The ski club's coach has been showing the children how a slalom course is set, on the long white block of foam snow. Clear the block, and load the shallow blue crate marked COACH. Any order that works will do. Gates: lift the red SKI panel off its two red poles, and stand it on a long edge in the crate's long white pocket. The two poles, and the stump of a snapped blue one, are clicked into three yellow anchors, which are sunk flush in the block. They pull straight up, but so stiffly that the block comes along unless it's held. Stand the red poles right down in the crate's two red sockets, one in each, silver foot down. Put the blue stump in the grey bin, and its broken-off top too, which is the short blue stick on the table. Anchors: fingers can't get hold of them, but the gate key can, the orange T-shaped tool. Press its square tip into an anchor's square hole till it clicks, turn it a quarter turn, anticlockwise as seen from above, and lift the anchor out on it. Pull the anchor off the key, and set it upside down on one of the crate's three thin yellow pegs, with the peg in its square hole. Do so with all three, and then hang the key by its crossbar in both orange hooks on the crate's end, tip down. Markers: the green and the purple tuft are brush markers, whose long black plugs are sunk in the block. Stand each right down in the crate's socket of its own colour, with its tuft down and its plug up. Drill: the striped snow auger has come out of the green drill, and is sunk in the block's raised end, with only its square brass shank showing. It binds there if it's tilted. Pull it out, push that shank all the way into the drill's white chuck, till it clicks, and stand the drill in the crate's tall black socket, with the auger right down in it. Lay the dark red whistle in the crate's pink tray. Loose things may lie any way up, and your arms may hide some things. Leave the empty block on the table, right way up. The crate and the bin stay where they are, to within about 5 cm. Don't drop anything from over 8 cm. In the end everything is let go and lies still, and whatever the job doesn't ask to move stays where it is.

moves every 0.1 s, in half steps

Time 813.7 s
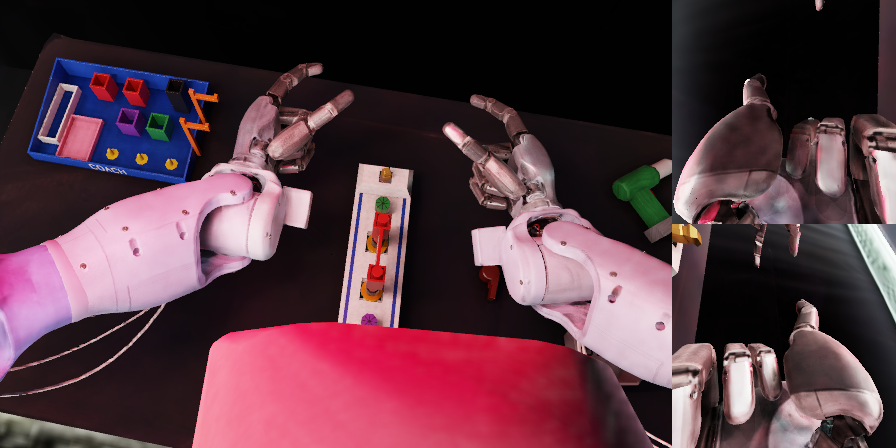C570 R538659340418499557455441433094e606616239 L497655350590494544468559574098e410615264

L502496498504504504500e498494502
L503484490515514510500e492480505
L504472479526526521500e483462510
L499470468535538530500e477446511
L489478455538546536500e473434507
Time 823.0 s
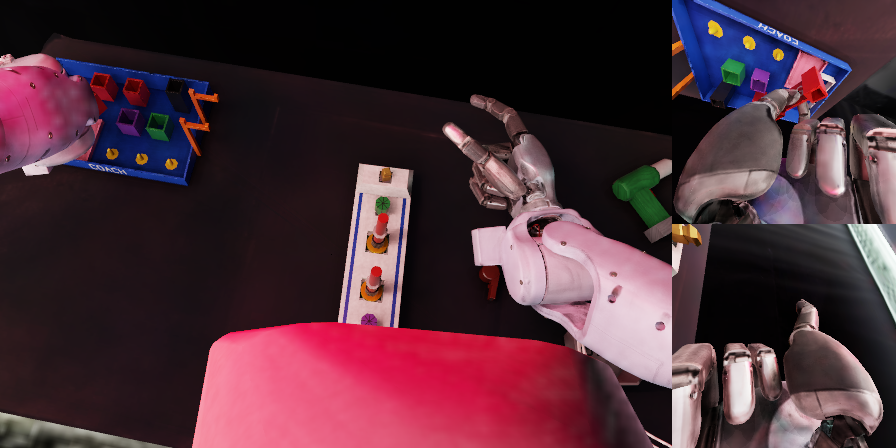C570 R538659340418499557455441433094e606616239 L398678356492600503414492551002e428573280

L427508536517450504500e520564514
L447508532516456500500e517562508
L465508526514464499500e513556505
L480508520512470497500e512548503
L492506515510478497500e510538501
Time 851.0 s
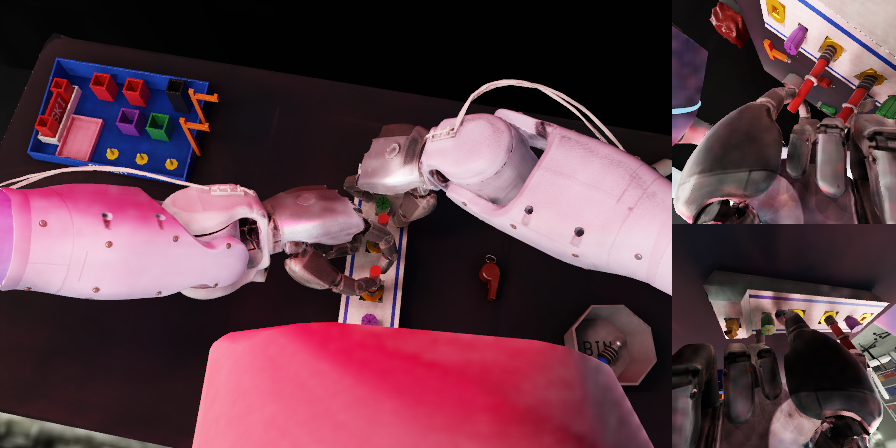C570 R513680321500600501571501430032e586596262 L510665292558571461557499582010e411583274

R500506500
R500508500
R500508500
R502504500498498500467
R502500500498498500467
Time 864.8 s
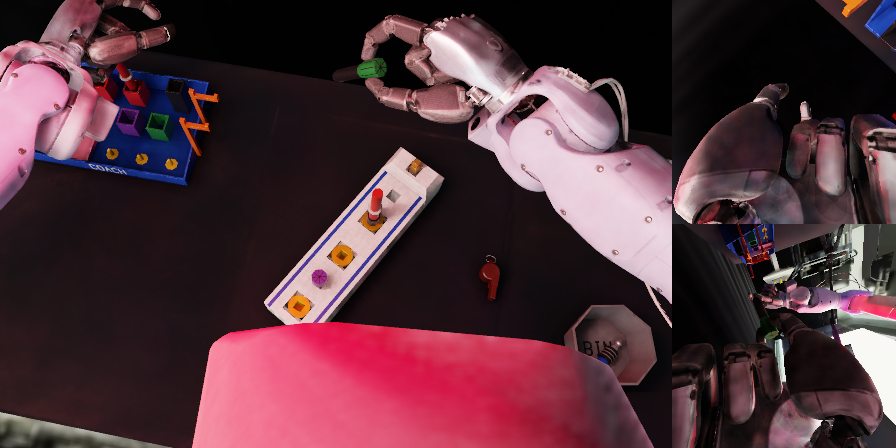C570 R508633344413547518506545411016e593613253 L440649373574552542440523577032e395605256

hold
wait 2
L520506496497506494500e504506504
L575518486494518479500e519524512
L643528467489530457500e540548518
L689528445487540433500e558572518
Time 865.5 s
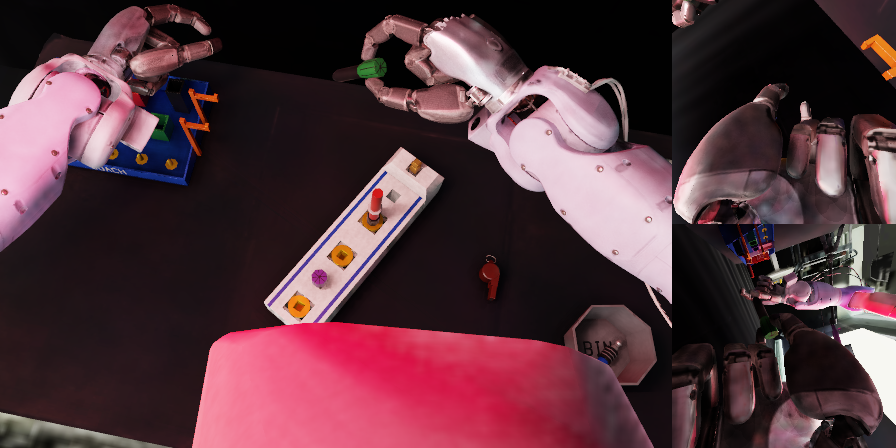C570 R508633344413547518506545411016e593613253 L461653368590534527460539583032e401612258

L705512426485542413500e576588512
L690488415483536397500e588598499
L648468418484524385500e597600482
L593464430485510381500e597594467
L538474444486496387500e594582458
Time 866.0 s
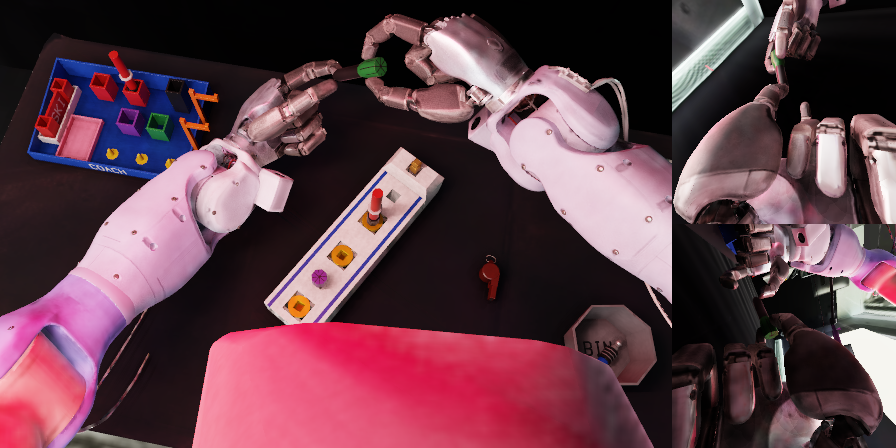C570 R508633344413546518506545411016e593613253 L498647349580441508531553579032e423636255

L499490456486486403500e579564453
L477508470486484427500e560546459
L480510482491488457500e537526474
L493504493496494484500e515510490
hold
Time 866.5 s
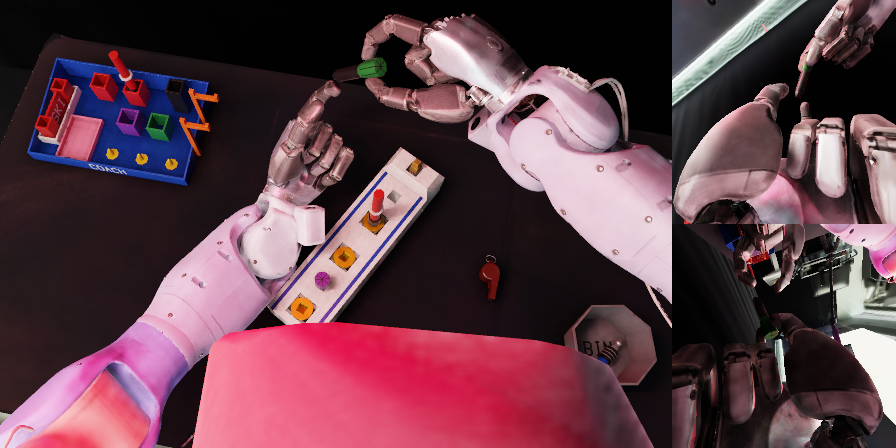C570 R508633344413547518506545411016e593613253 L495648343545413520545541579032e435645247

hold
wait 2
L511482505500500498500
L521464508499502494500
L525456509
L521458510e513506493
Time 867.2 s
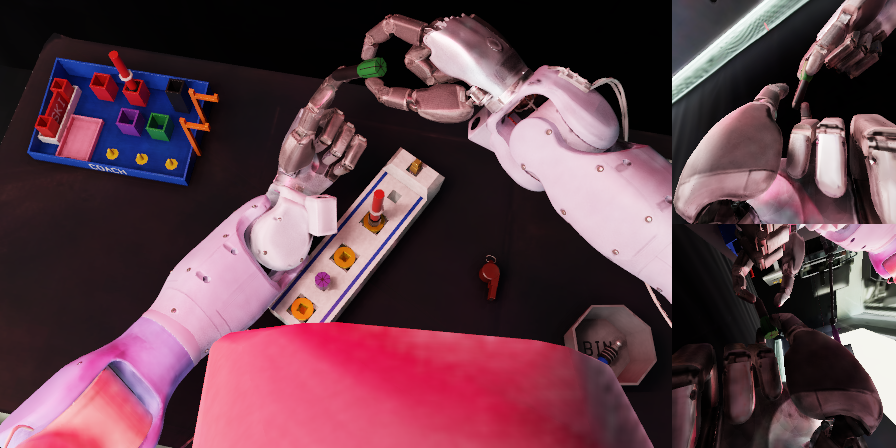C570 R508633344413547518506545411016e593613253 L499641345543412520547540579032e436645248

L513472507500500500491e515510488
L506488501500500500491
L504496500500500500472
L502498500500500500477
R502498504 L502498498502502500492
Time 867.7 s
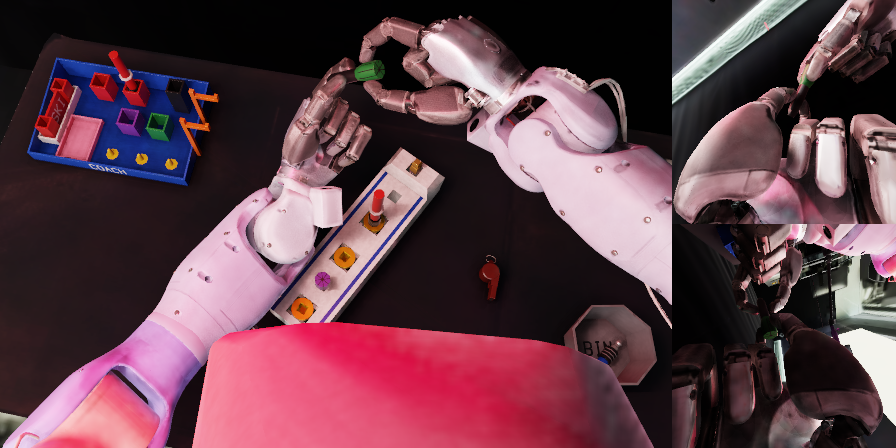C570 R507633343413547517507545411016e593613253 L499638346542412521546541579011e437646246

R502498504 L504498498502502500492
R502498504 L504498498500502500492
R502498504 L502498498
R502498502 L502500498
L504500498
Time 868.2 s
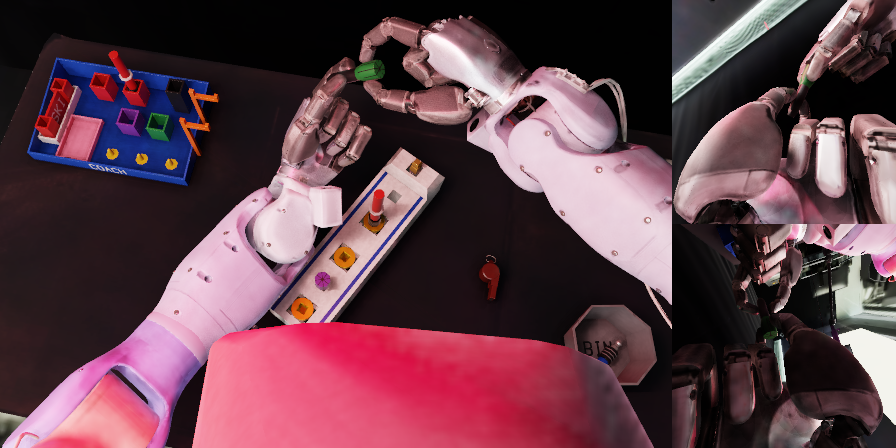C570 R507633343413547517507545411016e593613253 L499638346542412521547541579011e437646247

R502498504 L504498498
R502498504 L502498498
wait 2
L502500498
R502498502500502502519 L502500498
R502498502500502502519 L502500498
R502498502500502500515 L502500498
L502500498
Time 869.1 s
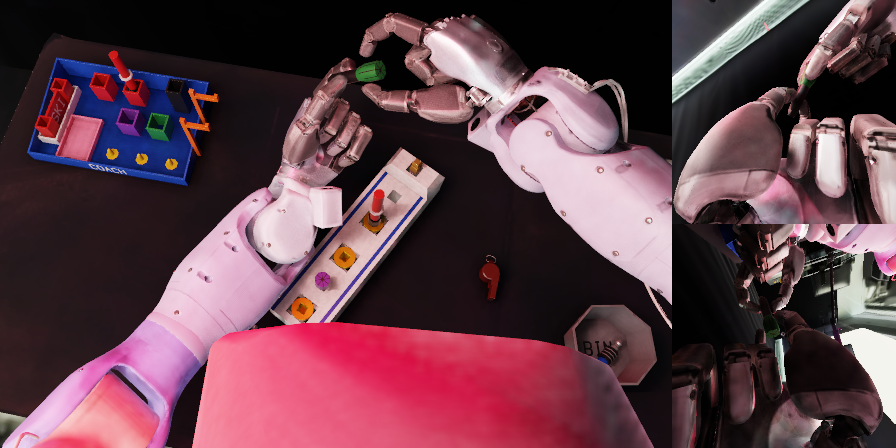C570 R508633344413546518505545411030e594612252 L500638345542412520547540578011e437646246

hold
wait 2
R513480493500500500506
R527460485500500500506
R535454486
R535454484
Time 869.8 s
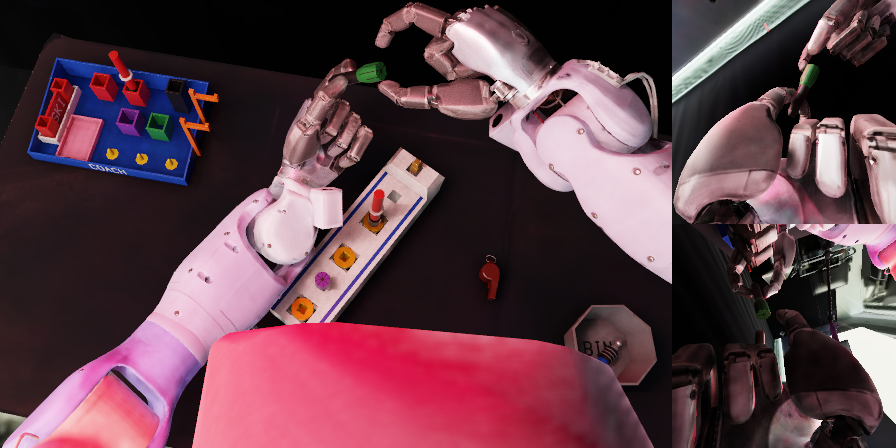C570 R513625341413546518506545411035e599610250 L500638345542412520547540578011e437646246

R519472492
R506494499
hold
hold
L500498502503502508492e492496503
L500492504507506523492e471488511
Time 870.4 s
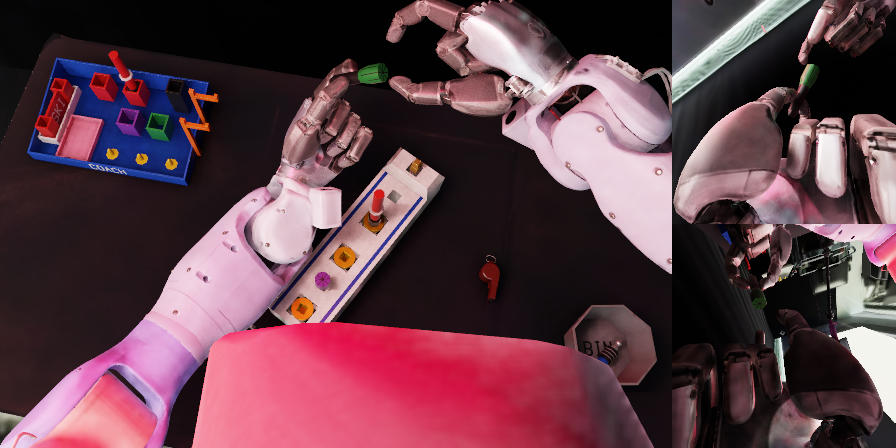C570 R515623340413547518505545411035e601608248 L500638345547414518546542578011e435645247

L495488509511512545492e443476516
L485494510515514567492e420464521
L467508514515512581492e404448520
L444522518514506591492e395434515
L414530523512500597492e392424506
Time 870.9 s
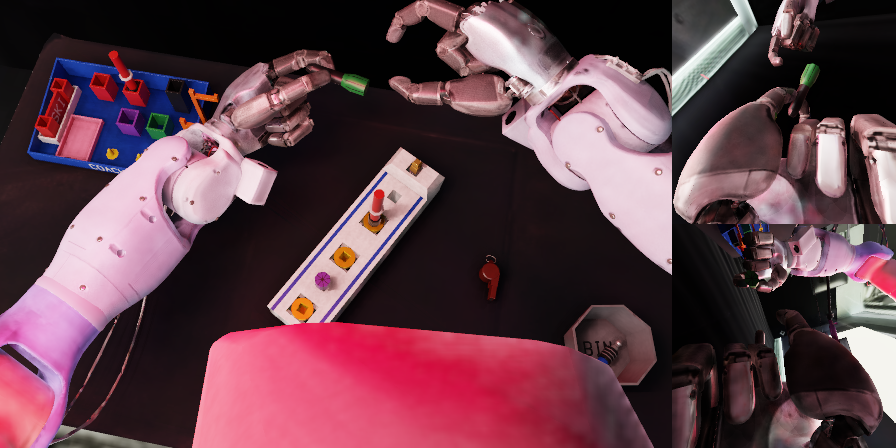C570 R515623340413546518505545411035e601608248 L492640348594465503518556581010e413632251

L384532527510492597492e397416495
L362526527508482590492e406414484
L352514526507478580492e419418477
L361502521507478566492e437428475
L389494514505480548492e455444477
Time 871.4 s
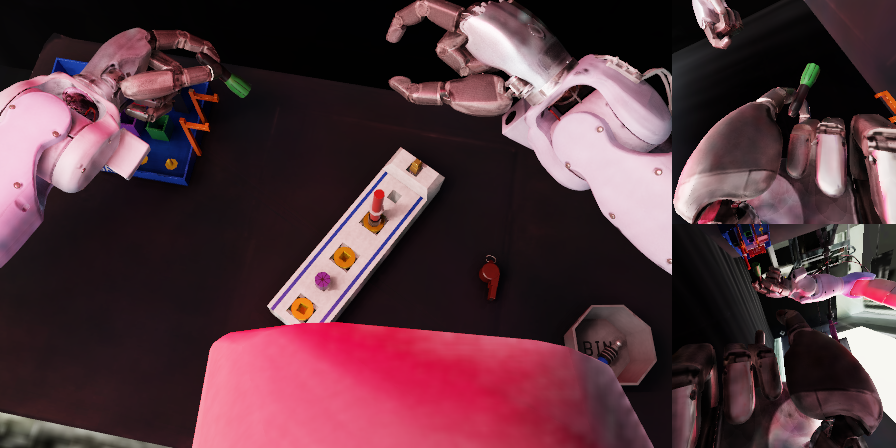C570 R515623340413546518505545411035e601608248 L458645354591536519465545582010e392613247

L432494507503488528493e474466485
L474496503501496510493e491488495
L496498500
hold
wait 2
L490518503501498508493e500498502
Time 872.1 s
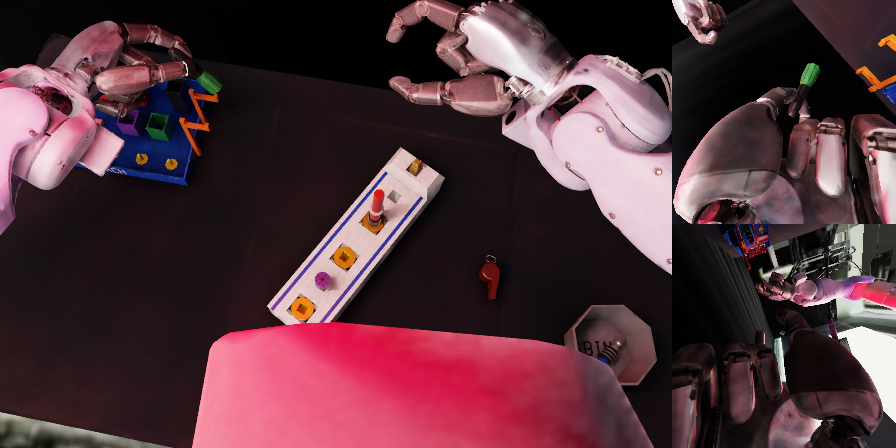C570 R515623340413546518505545411035e601608248 L452645355587544523458541581010e389609246

L469562511501492530493e503496510
L442602518502484554493e508494517
L420612521507482568493e510492521
L412594522513486567493e510490521
L424562518514490557493e508490519
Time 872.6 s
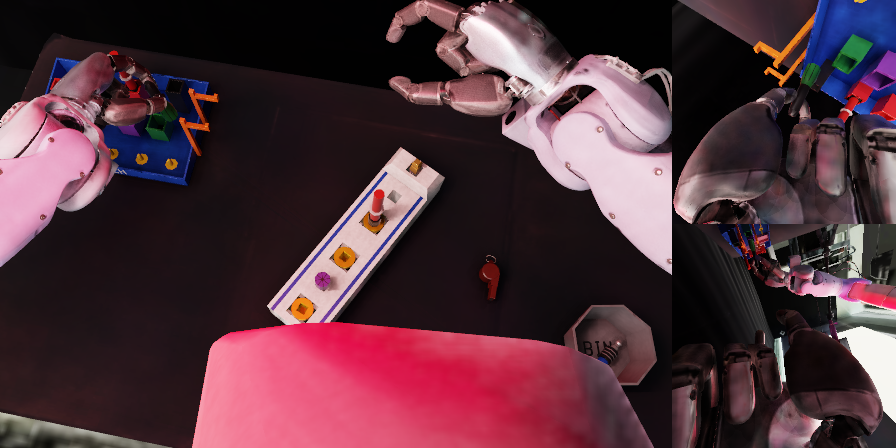C570 R515623340413546518505545411035e601608248 L433669360549579536434506575010e391607250

L453530511510496537493e505494512
L483508506503500514493e502498504
hold
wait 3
L502502500
L502506500
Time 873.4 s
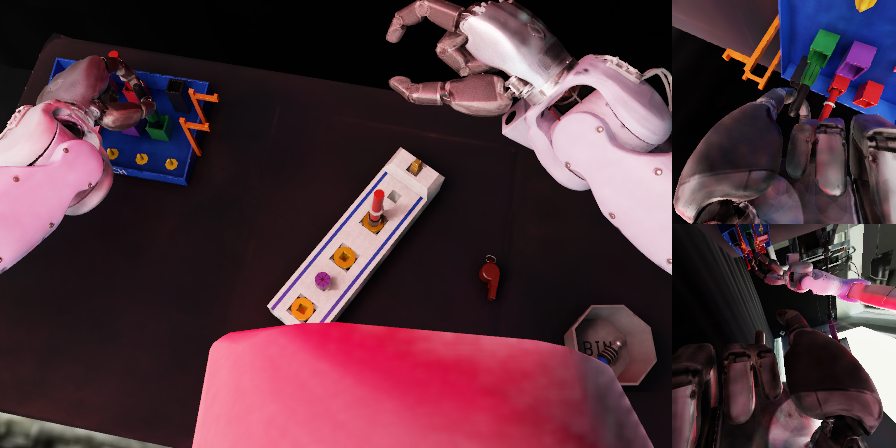C570 R515623340413546518505545411035e601608248 L429672361540583539434497575010e392607251

L500508500
L500508500
L500508500
L500508500
L500508500
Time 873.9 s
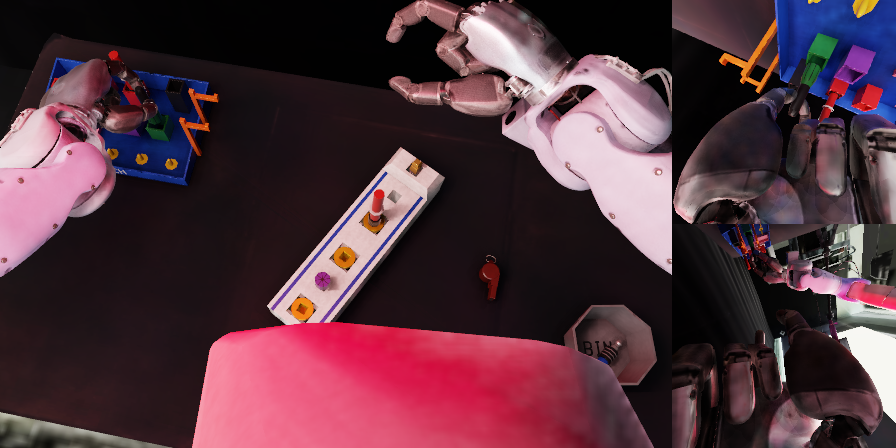C570 R515623340413546518505545411035e601608248 L429674361540583539434497575010e393608251

L502508500
L502508500
L500508500
L500508500
L500508500
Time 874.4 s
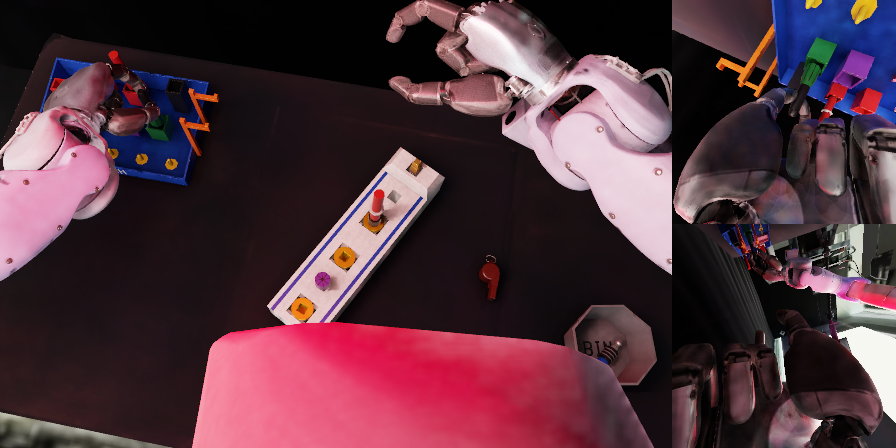C570 R515623340413546518505545411035e601608248 L429676361540583539434497575010e393609252

L500508500
L500510500
L500510500
L500508498
hold
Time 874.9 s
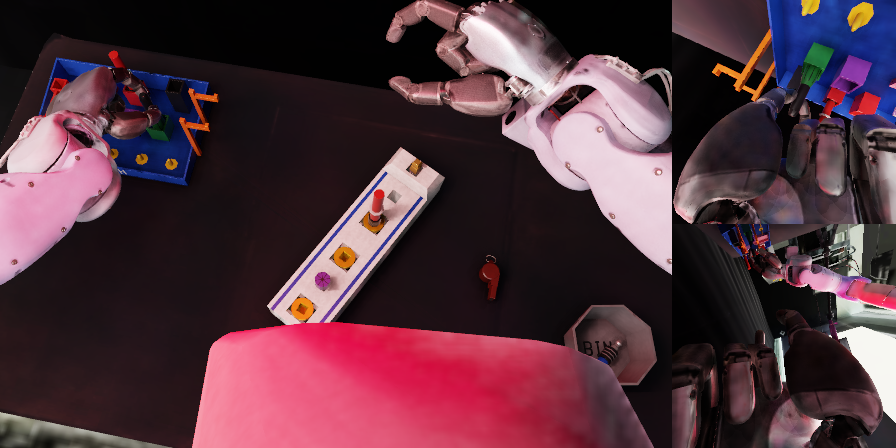C570 R515623340413546518505545411035e601608248 L429678361540583539434497575010e394610252

hold
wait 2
L500512500
L500524500
L502528500
L500524500
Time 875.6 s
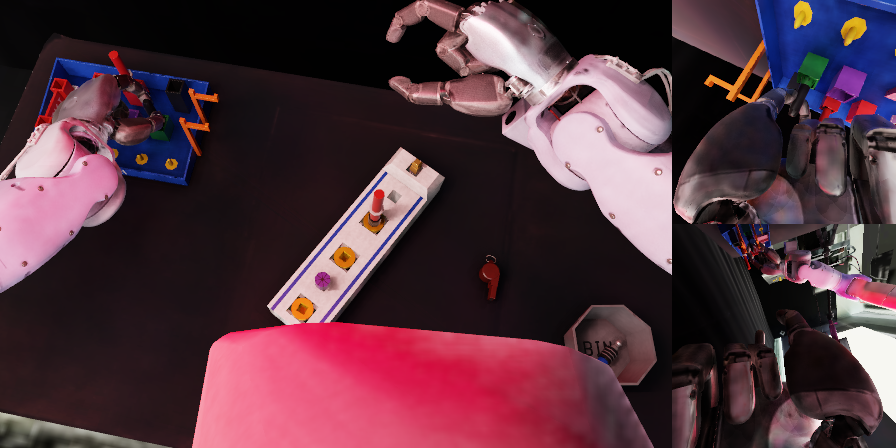C570 R515623340413546518505545411035e601608248 L429682361540583539434497575010e395611253

L500514500
L500508500
L500504500500500498514
L500502500500500498513
L500502500500500500510
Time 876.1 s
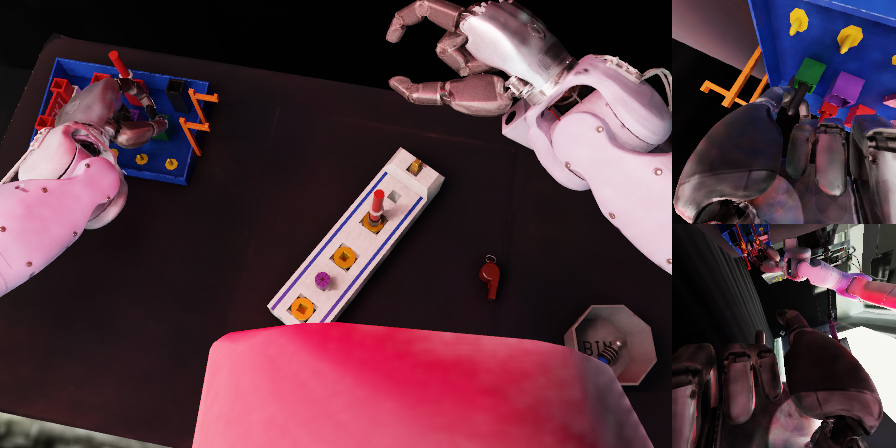C570 R515623340413546518505545411035e601608248 L429684361541583539434497575017e396612253

hold
hold
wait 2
L500464500
L500428500
L496432500
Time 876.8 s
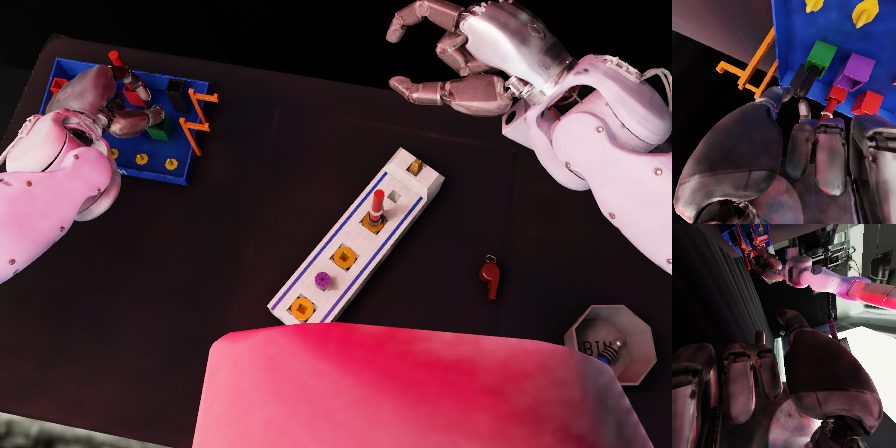C570 R515623340413546518505545411035e601608248 L430675361541582539434497575018e393608252

L496452500
L528450481500500500514
L560442461500498500514
L538466476500500500508
L506492495
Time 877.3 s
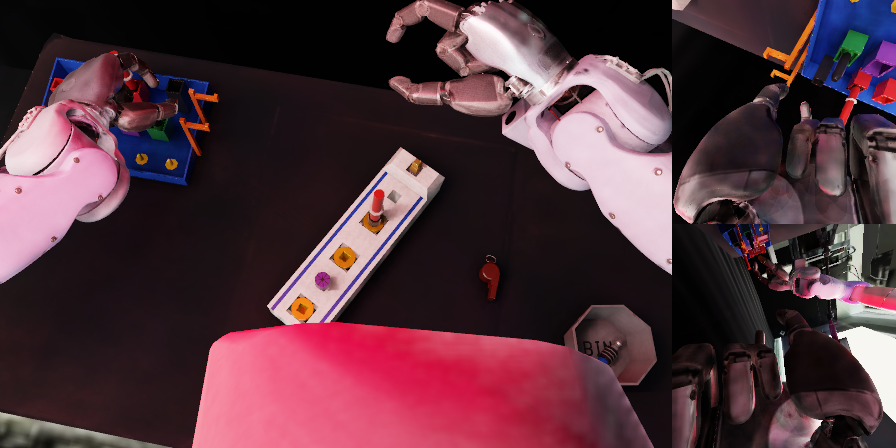C570 R515623340413546518505545411035e601608248 L437664356541582539434497575032e389604249

hold
hold
hold
R492502497e498498502
R471510489496500496500e495494507
R445520478491498493500e491488513
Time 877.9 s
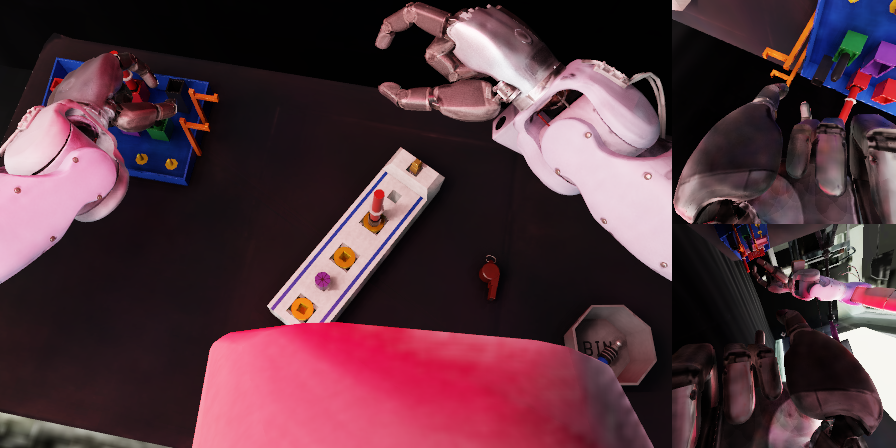C570 R510625338414549517506542410035e601607249 L437664356541583539434497575032e389604249

R426532466489498491500e488482517
R416544453485500488500e486476522
R417560437482502482500e484470522
R426574426480504478500e482466524
R441584418477506476500e480464524
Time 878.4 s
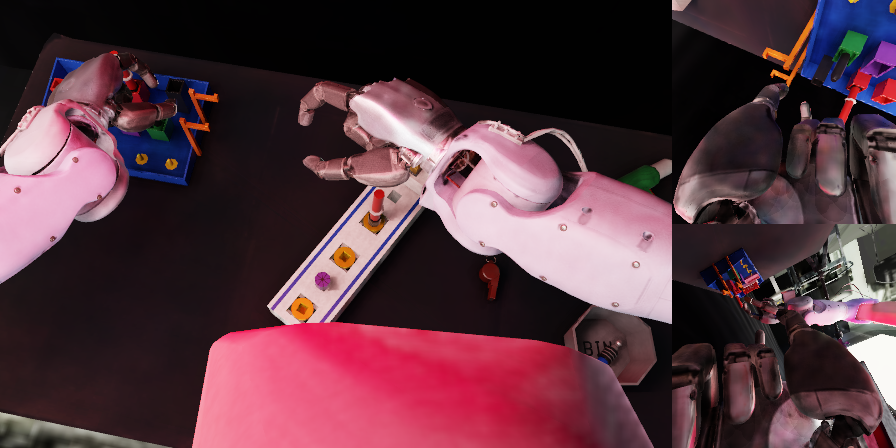C570 R490641322423564509509525404035e596600255 L437664356541583539434497575032e389604249

R462590412477506472500e480462522
R484592409479508470500e482462520
R507588415481510470500e482462516
R522580423483510472500e483466514
R529566437485510475500e487472509
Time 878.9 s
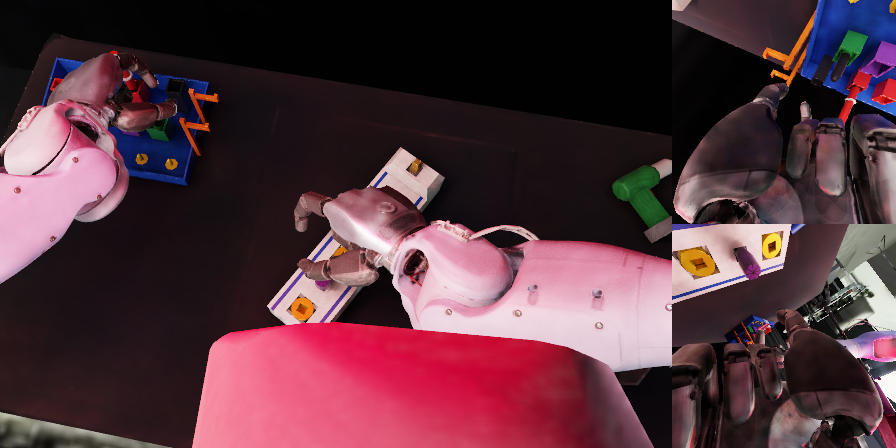C570 R489665300444583501505505400035e592591259 L437664356541583539434497575032e389604249

R529548453490508481500e491480507
R519528474495506488500e494486505
R507510491497502494500e498494502
R502500498
hold
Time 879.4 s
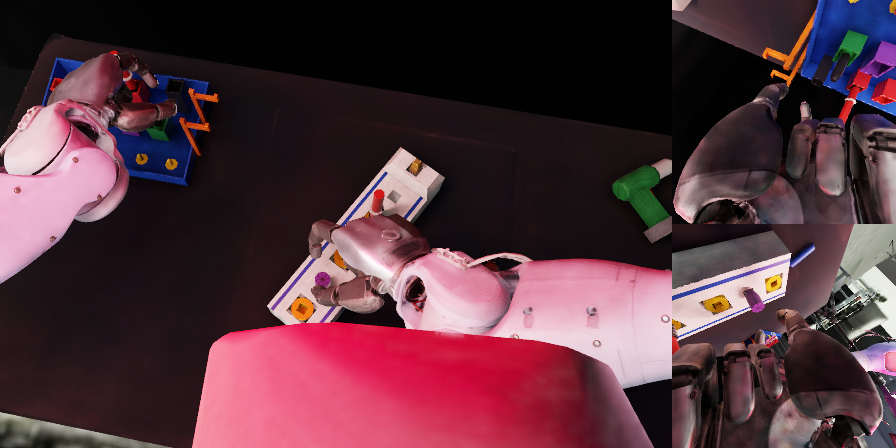C570 R492670295450587500502500400035e591588260 L437664356541583539434497575032e390604249

hold
hold
L510498501500504500500e502500502
L534496502502514500500e507504509
L568494501504528500500e514506517
L600490495504542500500e518508522
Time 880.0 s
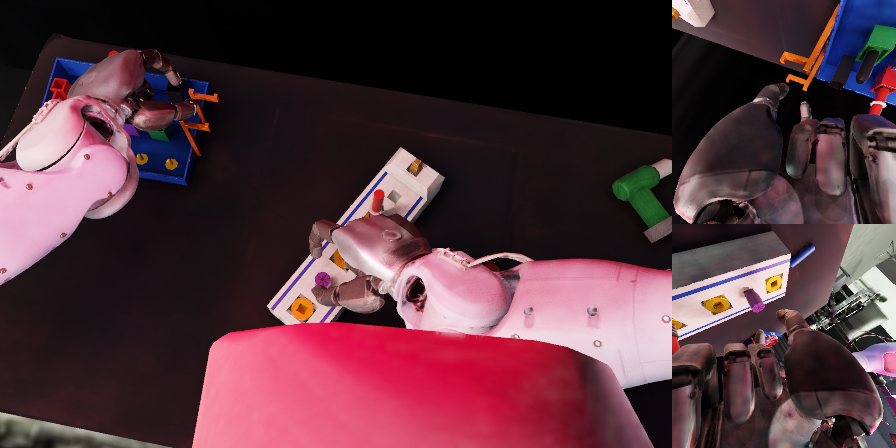C570 R493670295450587500502500400035e591588260 L448663356547582534446496584032e391605252

L623486487504554500500e525510527
L640484475504562500500e530512533
L646482458504568498500e534510535
L647482442502572496500e536508536
L637482429500572496500e540506536
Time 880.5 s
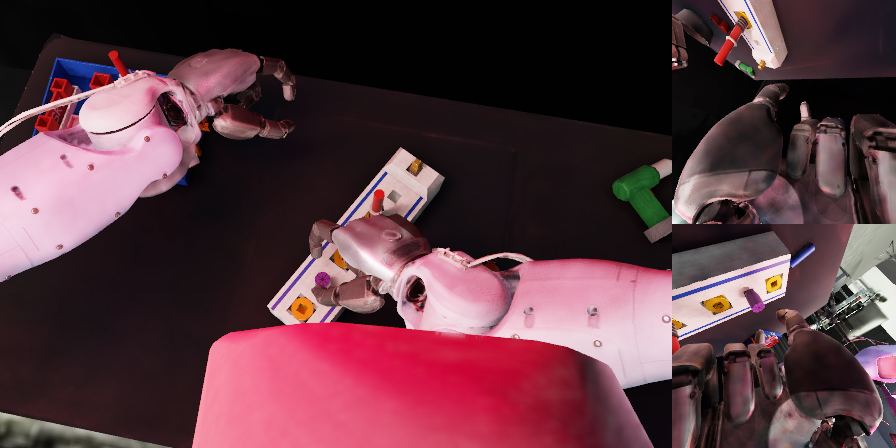C570 R493670295450587500502500400035e591588260 L485659345560580501505494600032e400607260

L624480418498570496500e540506536
L605478412496568498500e540504532
L585480412496562498500e537500530
L566480421494552497500e533498525
L547484433494542499500e528500519
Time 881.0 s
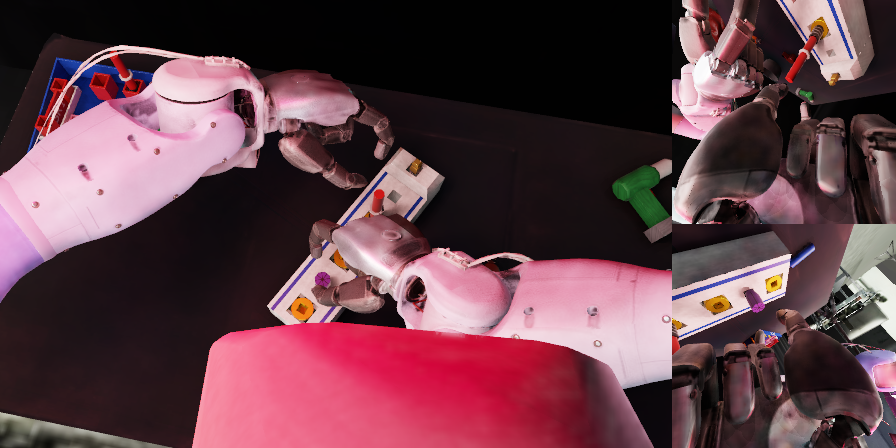C570 R493670295450587500502500400035e591588260 L508654322552578465558498581032e409607268

L531488450496532500500e522500514
L517492472496518500500e513498509
L507496491498506500500e506498503
hold
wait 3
R500512500 L500506500
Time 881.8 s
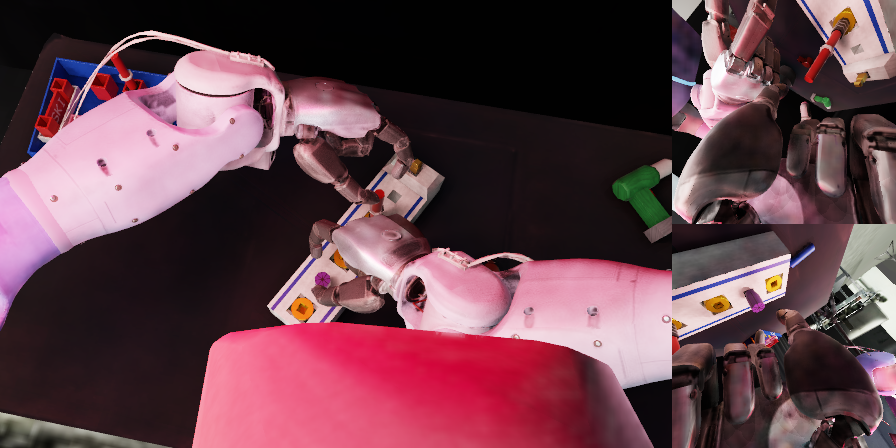C570 R493670295450587500501500400035e590589260 L511653317547577457567500574032e412607270

R500524500 L500514500
R500528498 L500516498
R500528498 L502516498
R500528498e479500512 L502516500
R498528498e475498513 L500516500
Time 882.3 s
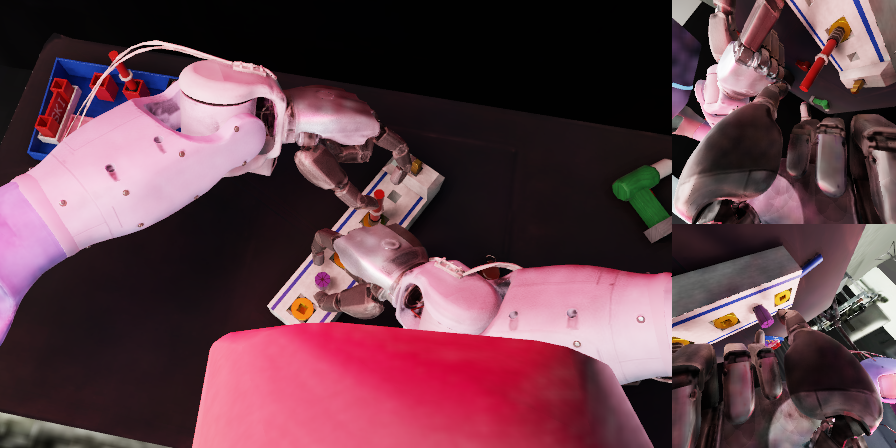C570 R493678295450587500501500400035e588591262 L511657317547577457567500574032e413609269

R498526500 L500516500
R500518498 L500510500
R500506500 L500514500
L500524500
Re487486507 L502530498
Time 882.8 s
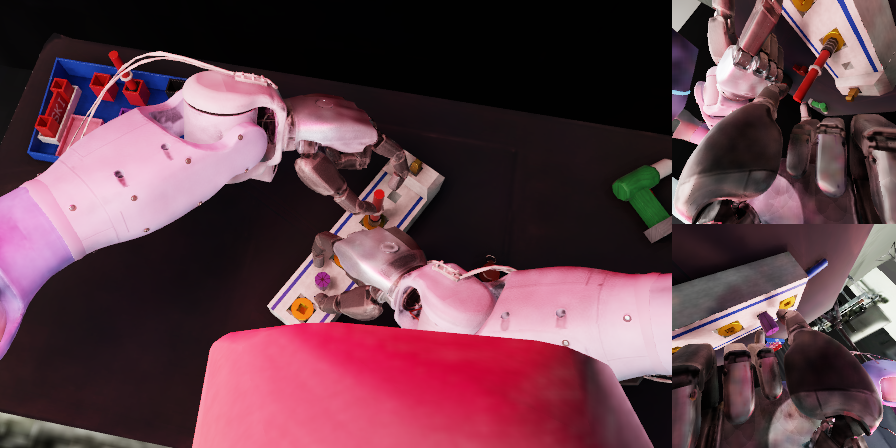C570 R493681295450587500501500400035e586592263 L511661317547577457567500574032e414610269

Re483484510 L502528498
R496502500500500502496 L500518500500500500492
R500508500 L500512500500500500492
R502506500500500500466 L500506500502500498471
R500502500502500500467 L500502500502500498475
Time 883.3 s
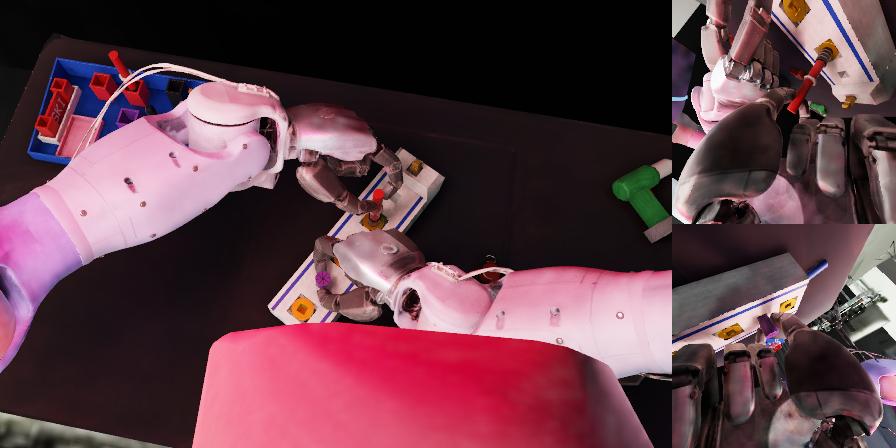C570 R493681295450586500501500400017e584592263 L511665317548577458567499574010e415612269

R500500500500500500485 L500500500500500500492
R500500500500500500485 L500500500500500500492
R500500500500500500485 L500500500500500500492
R506500495500496500490 L502500500500496500492
R509500491500492500490 L502500498500492500492
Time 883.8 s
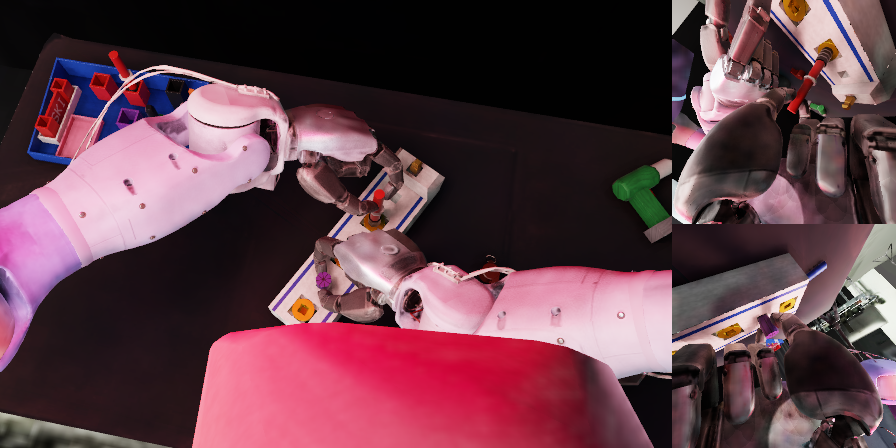C570 R493681294449586499504501400017e585591263 L512665316548577458566499575010e414612269

R517502486500486498490 L502500496500486500492
R520502482500482498490e510480497 L501500494500482500492
R520500482500484500490e510482495 L501500494500482500492
R520500484500484500490 L499500494500482500492
R522500484500484500490 L499500494500484500492
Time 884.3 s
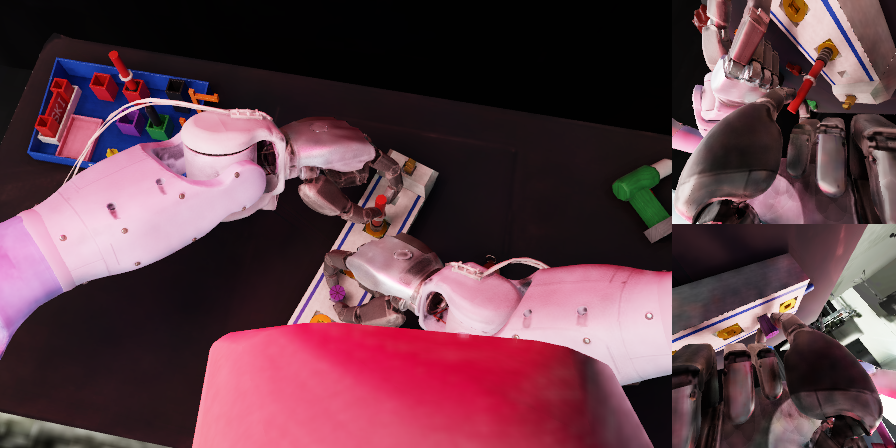C570 R498681290451586491519501402017e588588262 L512665315554577466554499584010e409613265

R521500486500484500490 L499502494500486500492
R517500486500486500490 L501502494500486500492
R509500493500494498490 L500500498500490500492
R510502495500494498490 L500500498500492502492
R513502493500490500490 L500500496500490502492
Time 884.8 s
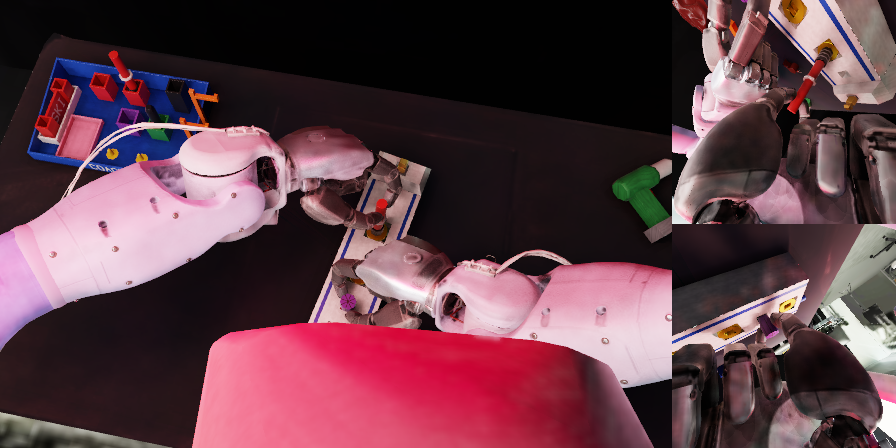C570 R501681287452587486529501404017e590586260 L513665313557577471546499589010e407614263

R515500492500490500490 L500500496500490500492
R513500493500490500490 L500500496500490500492
R511500493500492500490 L500500496500490500492
R512500495500494500490 L500500496498492500492
R510500495500494500490 L500500498498494500492
